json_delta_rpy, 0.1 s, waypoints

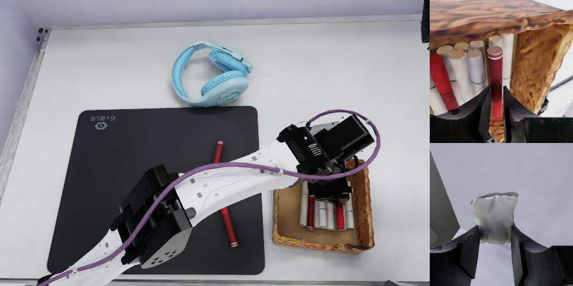R 417 -309 419, 93 3 37, 38 -7 -92, 37. L 225 -244 46, 11 -49 -87, -6 -87 48, 13. Camera 10 -17 737, 44 5 -89, 2 -100 -4

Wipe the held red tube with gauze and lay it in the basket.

{"right": {"position": {"x": 0.1, "y": 0.0, "z": -0.8}, "rotation": {"roll": 0.3, "pitch": 0.4, "yaw": 0.6}, "grip": 0.00}, "left": {"position": {"x": 1.4, "y": -1.0, "z": 3.3}, "rotation": {"roll": -0.2, "pitch": -0.1, "yaw": 0.1}, "grip": 0.00}}
